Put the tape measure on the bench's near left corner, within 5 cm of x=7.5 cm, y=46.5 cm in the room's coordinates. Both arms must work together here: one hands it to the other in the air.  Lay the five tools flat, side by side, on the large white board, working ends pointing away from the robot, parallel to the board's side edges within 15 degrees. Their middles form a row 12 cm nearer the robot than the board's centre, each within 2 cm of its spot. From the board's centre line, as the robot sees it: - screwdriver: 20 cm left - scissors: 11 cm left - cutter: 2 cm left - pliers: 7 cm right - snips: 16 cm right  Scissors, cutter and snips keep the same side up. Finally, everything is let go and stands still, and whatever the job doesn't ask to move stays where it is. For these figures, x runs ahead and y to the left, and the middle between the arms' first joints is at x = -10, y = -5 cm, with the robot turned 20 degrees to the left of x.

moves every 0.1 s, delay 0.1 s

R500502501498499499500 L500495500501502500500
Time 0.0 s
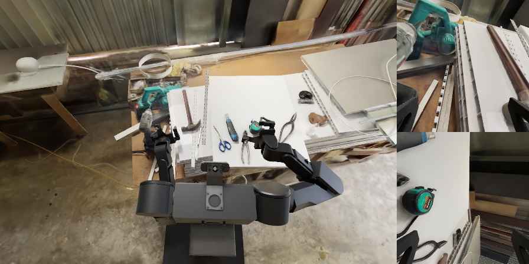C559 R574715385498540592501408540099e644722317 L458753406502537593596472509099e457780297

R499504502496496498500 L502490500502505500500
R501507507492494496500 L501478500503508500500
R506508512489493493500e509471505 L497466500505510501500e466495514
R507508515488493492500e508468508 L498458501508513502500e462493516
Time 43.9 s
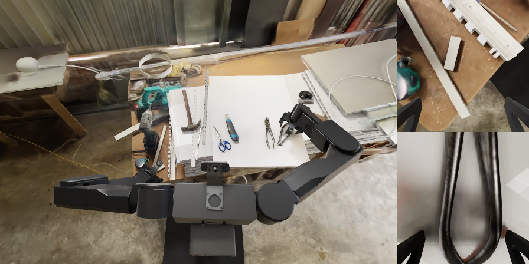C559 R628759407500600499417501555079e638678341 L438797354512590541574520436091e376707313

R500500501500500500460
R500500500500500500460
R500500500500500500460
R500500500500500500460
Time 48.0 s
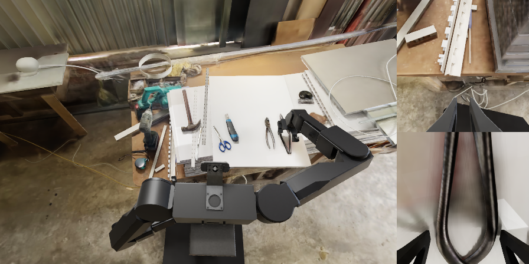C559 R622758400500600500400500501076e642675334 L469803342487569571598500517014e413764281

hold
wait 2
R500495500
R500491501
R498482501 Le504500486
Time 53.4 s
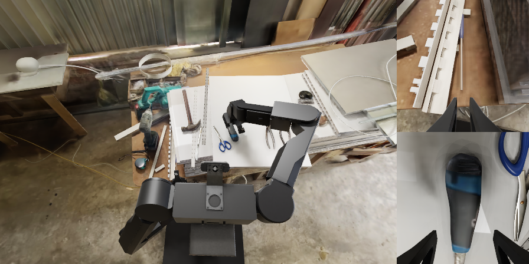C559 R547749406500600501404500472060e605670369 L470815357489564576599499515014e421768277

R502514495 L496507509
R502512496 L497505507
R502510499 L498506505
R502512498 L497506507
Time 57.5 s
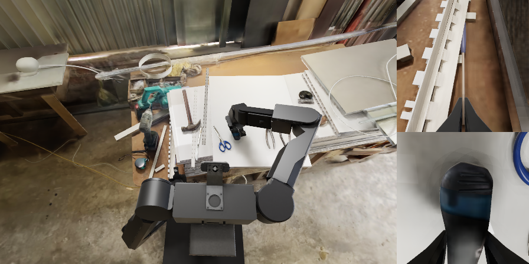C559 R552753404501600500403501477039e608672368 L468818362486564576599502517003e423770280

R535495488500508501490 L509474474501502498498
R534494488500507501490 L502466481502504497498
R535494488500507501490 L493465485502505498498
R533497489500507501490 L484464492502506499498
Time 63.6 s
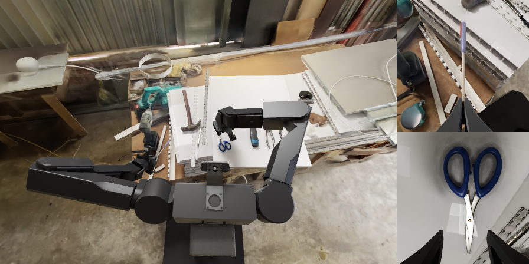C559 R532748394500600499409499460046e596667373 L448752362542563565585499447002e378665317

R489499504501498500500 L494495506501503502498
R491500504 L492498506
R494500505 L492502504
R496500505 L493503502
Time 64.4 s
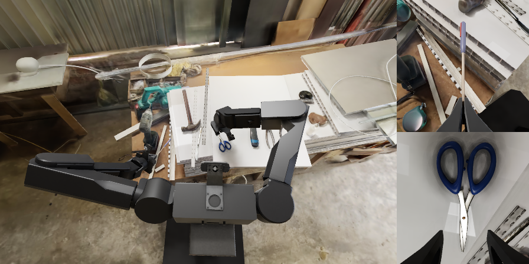C559 R530748394500600500409499458046e594667373 L447751363543563564583500444002e380661318

R499500502 L498501501
hold
hold
hold
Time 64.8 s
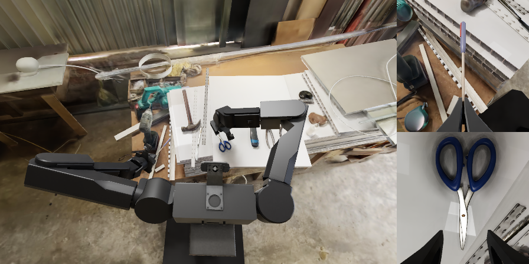C559 R530748395500600500409500458046e594667373 L446751363543563565583500445002e380661318

hold
R500501501500501500488
R501503501500501500488
R502511500499501500494
R503517500500502500500
R504518499
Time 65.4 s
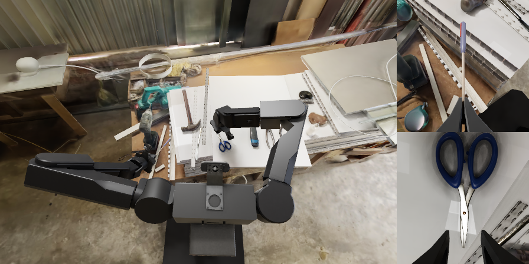C559 R530749397499600502409500459034e593668374 L446751363543563565583500445002e380661318

R503517496
R502513499
R502514498
R502514497
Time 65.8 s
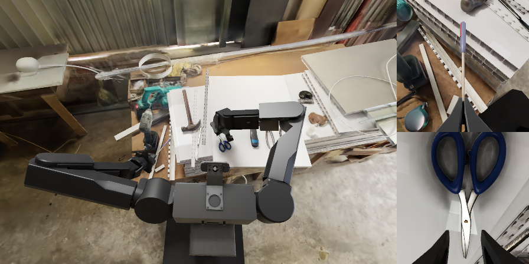C559 R530753396499600502409500460034e593671374 L446751363543563565583500445002e380661318

R501513497
R501510498
R501510498
R502511498
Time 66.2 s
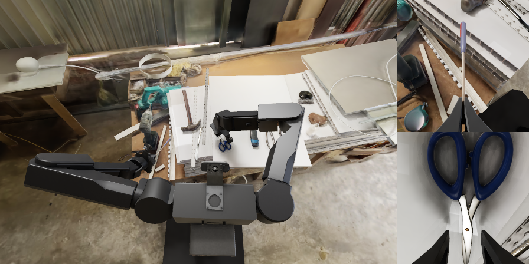C559 R530756396499600501408500460034e593673375 L446751363543563565583500445002e380661318

R502510497
R501507497
R501505497
R501504498
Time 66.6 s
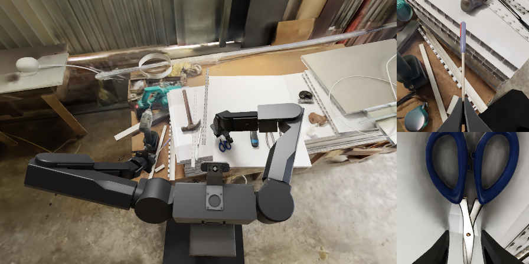C559 R531758396500600501408500460034e593674375 L446751363543563565583500445002e380661318

R501504498
R501504498
R501504498
R500502499
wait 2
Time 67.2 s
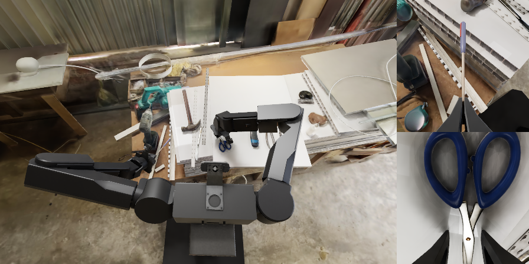C559 R531759396500600501408500460034e593675375 L446751363543563565583500445002e380661318

hold
R500499500
R500498500
R500498500
R500498500
R500498500500500500466
R500498500500500500466
R500498500500500500480
R500498500500500500489
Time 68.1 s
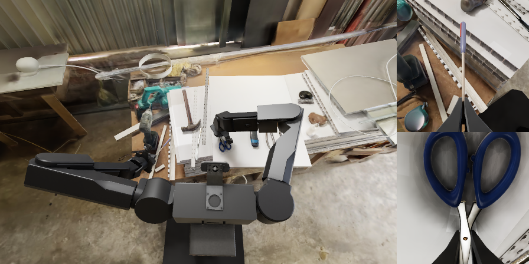C559 R531759396500600501408500460012e593675375 L446751363543563565583500445002e380661318

R500499500500500500489
R500499500500500500489
R500494500
R500489500
R506484503500503500490
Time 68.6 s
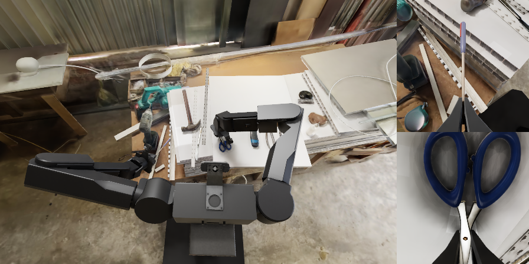C559 R531758395500600499408500460012e593674375 L446751363543563565583500445002e380661318

R512479507501506500490
R522483512502512501490
R532489514502516501490
R537495514500518501490
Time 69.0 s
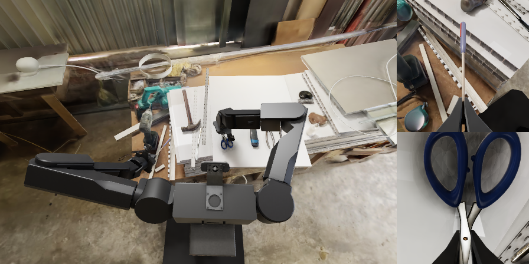C559 R538754398501600500404501473012e597672373 L446751363543563565583500445002e380661318

R534497513500517501490
R523498511501512501490
R521500510500511501490
R519503508500511501490
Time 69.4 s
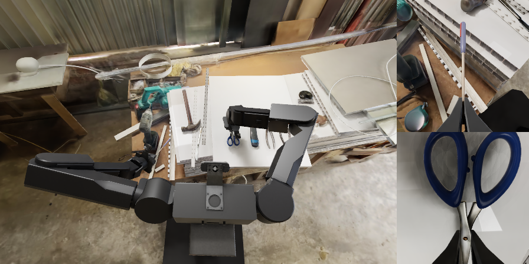C559 R546752401501600500401501488012e604672370 L446751363543563565583500445002e380661318

R522504509500511500490
R517505505499508500490 Le498503495
R511507503499506501490 Le498503495
R509510501499505501490 L500498502
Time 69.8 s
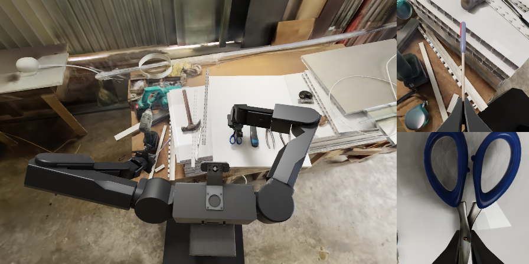C559 R551753404501600501400501498012e607673369 L446751363542564564583501445002e380661317

R510512501499504501490
R509510502499504500490
R509507503499504500490
R506508502
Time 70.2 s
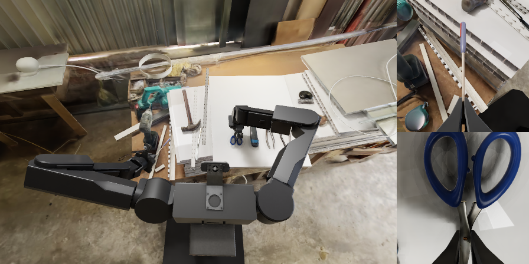C559 R553756404501600500400501501012e608675369 L446751364542564565583501445002e379662317

R506510501
R505509499
R505506500
R505503501
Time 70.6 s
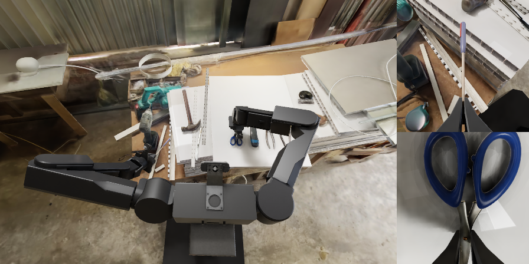C559 R554758404501600500400501502012e608677369 L446751364542564565583501445002e379662317

R505502501
R505502500
R505502500
R504502500
R502501500
hold
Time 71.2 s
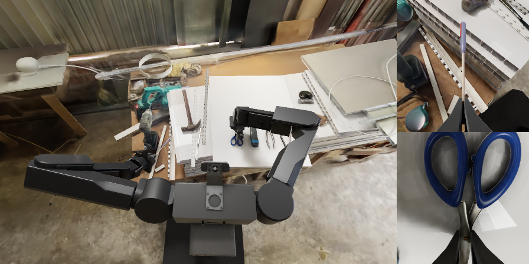C559 R555758404501600499400501503012e609677368 L446751364542564565583501445002e379662316

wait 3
R500500500500500500515
R500500500500500500515
R500501500500500500513
hold
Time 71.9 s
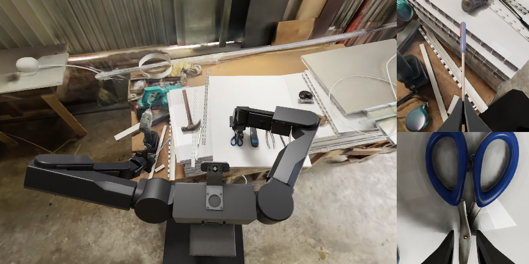C559 R555758404500600500400500504025e609677368 L446751364542564565583501445002e379662316

hold
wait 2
R500496500 L504499501500502500498
R500491500 L508497503500505500498
R500480501 L518491508500511500498
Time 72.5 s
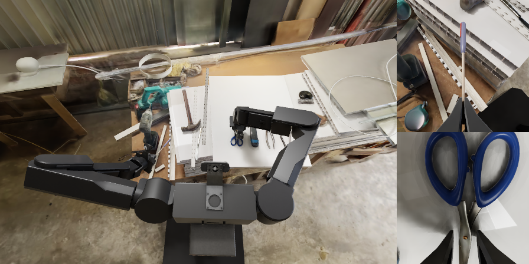C559 R555758404500600499400500504025e609676368 L448750363544564563582500442002e379662317

R499471500501498500500 L524488512500515500498
R496464499503494500500 L528485516502517500498e504498512
R493467493503489500500 L528485517502518501498e510491522
R489476485501483500500 L529485517502519501498
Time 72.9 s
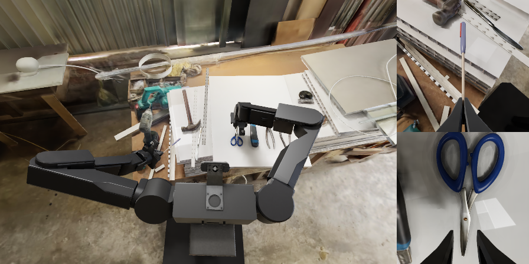C559 R554750404500600499400500501025e609671367 L457746366557564552569499427002e381660320

R490482482501480499500 L529486516501519502498
R490483480501480499500 L530486517501519501498
R490483479501480499500 L531487516501518500498
R490483480501479499505 L530488517500518501498
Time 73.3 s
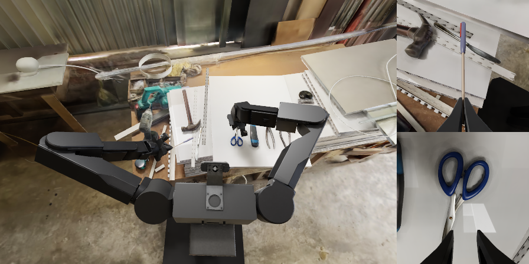C559 R549743398499600499404499474025e609664365 L471740371570564534543500410002e391651334

R490483479501479499505 L531488516500519501498
R490483480502479499505 L532491518501518501498e531489534
R490483479502479499500 L533495518501517500498e532495535
R491484479501480499500 L535498516500518499498
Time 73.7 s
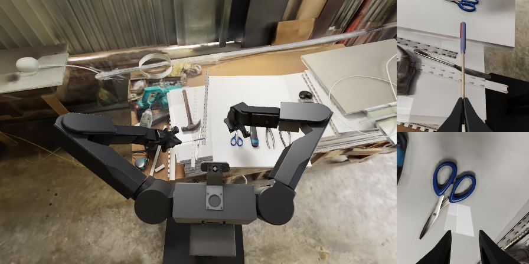C559 R545738391499600500414499448030e609659363 L483736375576564514518500402002e404645346

R491484479501480499500 L536500516501519500498
R490484480501479499500e495479493 L537501517502518500498
R490484479501479499500e493478493 L537501515501518499498
R491484481502480498500 L536501514501518499498
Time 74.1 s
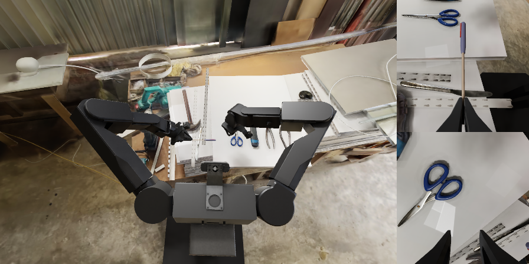C559 R541733385498600499431498428030e609654361 L496736379577564493491500400002e418644358

R490487481501481498500 L532501515501515500498
R491490484501485498500 L525501512501511500498
R491491487502488499500 L522500509501509499498
R492491488502489499500 L520500506500508499498
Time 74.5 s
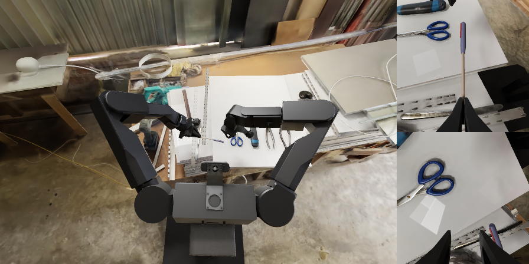C559 R539731381499600499443498418030e608651360 L504736383575564482476500403002e429645366

R493491488501490499500e491484496 L519501505500508499498
R493491490502491499500e490483496 L517501503500507499498e513508510
R496493491502492498500 L515501503499505499498
R497497491500493498500 L512501501499504498498
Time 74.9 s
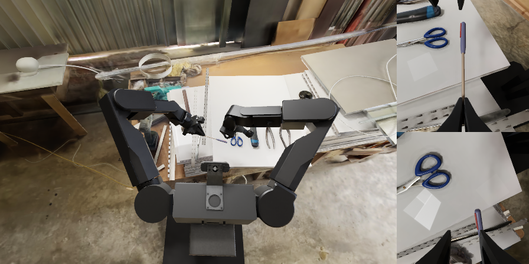C559 R537728379498600500452499412030e607648359 L509736385573564474467500406002e435647369

R497497491500494498500 L512501501500504499498
R496496492501494498500 L513500500500504499498
R496495491501493499500 L514500500500505499498
R496495492502494499500 L512501498499504499498
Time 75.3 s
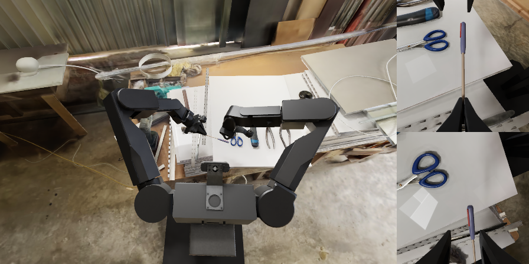C559 R536728377498600498456498410030e606647359 L511736386571564471462501407002e437647370

R498496494502496498500e493488497 L509502499
R498496495501496498500e493489497 L507501497
R499497495501497498500 L507500497
R499498495 L507500496
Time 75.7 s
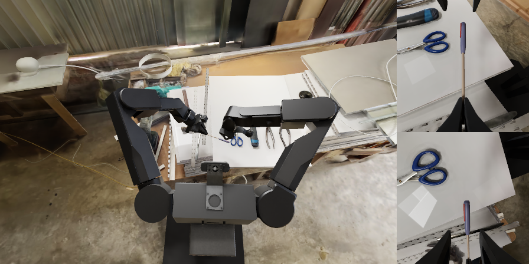C559 R536727377498600500458499409030e605646359 L512736386571564471462501408002e439648371

R499499495 L507500496
R499498495 L505501497
R499499497 L503500498
hold
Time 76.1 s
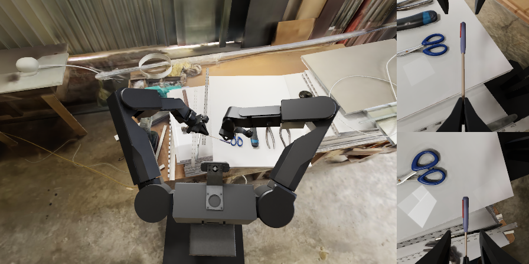C559 R535726376499600500460500409030e605645359 L513736386571563470461500408002e439648371

hold
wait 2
R498502500500500500496
R497504501
R496512501
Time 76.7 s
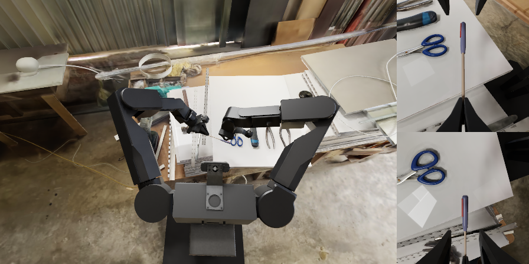C559 R535726376500600500460500408028e604645359 L514736385571563470461500408002e439648371

R496518502
R498517501
R499518499
R500516501
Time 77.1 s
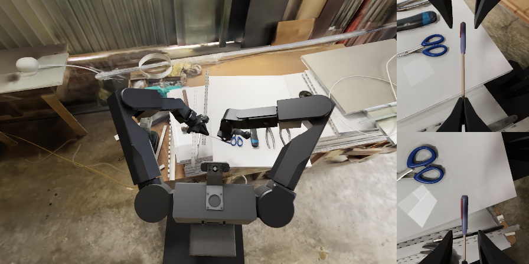C559 R534730377500600501460501408027e602646361 L514736385571563470461500408002e439648371

R500516499
R500515499
R500513499e503518508
R500512499e504518507
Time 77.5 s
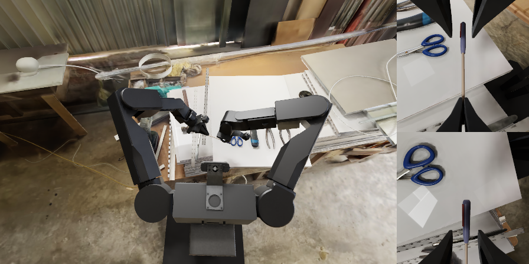C559 R534734377501600502460502408027e601649363 L514736385571563470461500408002e439648371

R499512497
R500510500
R500508500
R501507498
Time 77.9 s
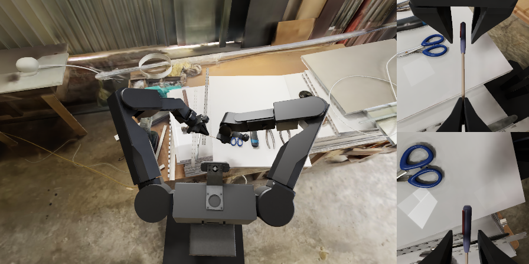C559 R534737377500600501460501408027e601652364 L514736385571563470461500408002e439648371

R501505499
R501504499
R501504499
R501504499
R500504499
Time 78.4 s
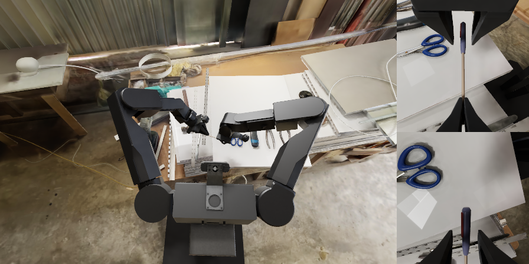C559 R534738376500600500460500408027e601652365 L514736385571563470461500408002e439648371

hold
hold
hold
hold
R501500501500500500474
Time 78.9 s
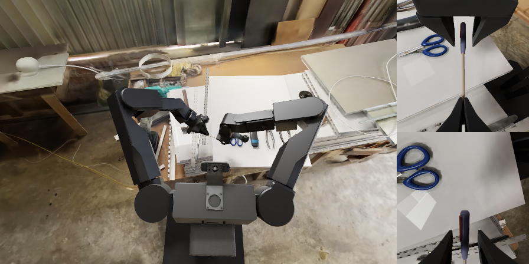C559 R534738376500600500460500408027e601653365 L514736385571563470461500408002e439648371

R501500501500500500474
R501500501500501500487
R500500501500501500494
R500500500500500500494
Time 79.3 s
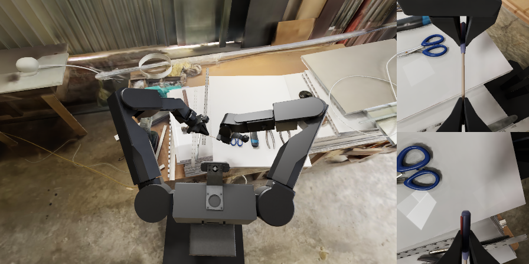C559 R534738376500600500460500408007e602653365 L514736385571563470460500408002e439648371

R500500500500500500494
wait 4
L500500500500500500528
L500500500500500500528
L500500500500500500522
hold
hold
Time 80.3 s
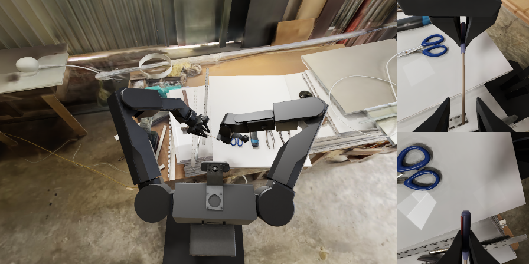C559 R534738376500600500460500408007e602653365 L514736385571563470460500408029e440648371

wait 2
L496498501500500500511
L493496502500500500511
L485490507501500500516
L478485511501499500511
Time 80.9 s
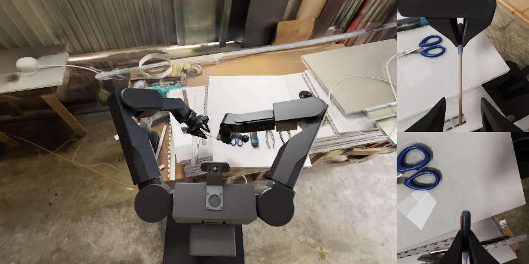C559 R534738376500600500460500408007e602653365 L512735384570563467458498409042e438648371

R500501502500503500494 L473480518502498499519
R500502503500505500494 L470481519503498500514
R499505504500510500494e500509504 L469485518502497500520
R499507507500515500494e499512506 L468487517502498500514
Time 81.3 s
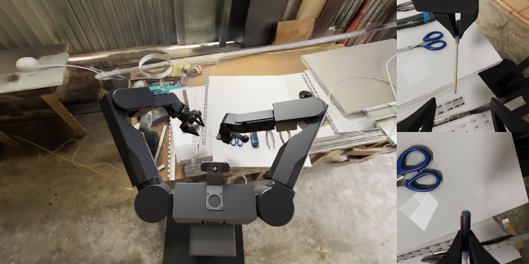C559 R534739378501600502452502412007e602655366 L502729389570563467459499409065e432646368

R496508507499517501494 L467489518501498500521
R496507509500518500494 L468489518502498499514
R495506511500518500494 L471489518502498499512
R494507512500517500494 L472490516501498499506
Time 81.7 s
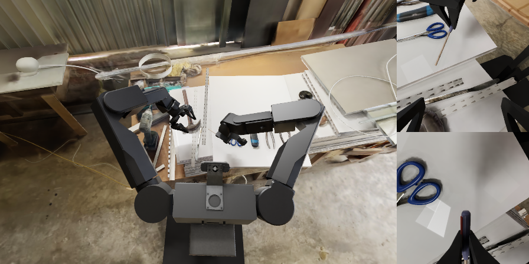C559 R535743380501600500430500428007e601659368 L490726394570563467458499409086e426646365

R494507513501518501494 L480493514
R494507512501518501494 L485495510
R493507511500518500494 L491499504
R492507512500518500494 L495501502
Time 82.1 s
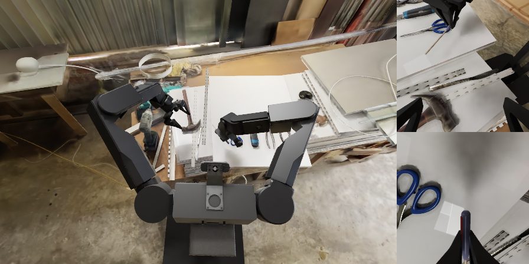C559 R535746384501600500413501450007e600664370 L485723398571563469459500409089e423647364

R492507513500518501494 L497501501
R493507513500518501494 L497501501
R493507513500519501494 L497501501
R492507512500519501494 L497501501
